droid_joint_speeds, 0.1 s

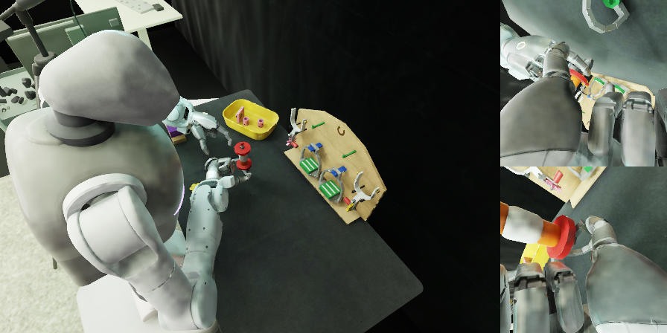R joints 20 -26 32 104 96 1 9, 407 38 98, 100 1 -7, 0 -100 -9, 64, tips -57 -60 202, -56 -139 201, -27 -79 96, -7 -82 91, 12 -87 82. L joints 22 -71 42 109 -92 -6 4, 366 176 95, -1 -62 -79, 100 -1 0, 82, tips -63 48 196, -63 146 197, -26 79 97, -7 82 92, 11 86 82. Camera 86 -554 926, 32 54 -78, 86 -51 0

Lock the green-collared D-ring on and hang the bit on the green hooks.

[0.00, 0.00, 0.00, 0.00, 0.00, 0.00, 0.00, 0.78, 0.000, 0.000, 0.000, 0.000, 0.000, 0.000, 0.000, 0.000, 0.000, 0.000, 0.000, 0.000, 0.000, 0.000, 0.000, -0.48, 0.01, -0.05, -0.21, -0.13, -0.53, 0.20, 0.12, 0.000, 0.000, 0.000, 0.000, 0.000, 0.000, 0.000, 0.000, 0.000, 0.000, 0.000, 0.000, 0.000, 0.000, 0.000]
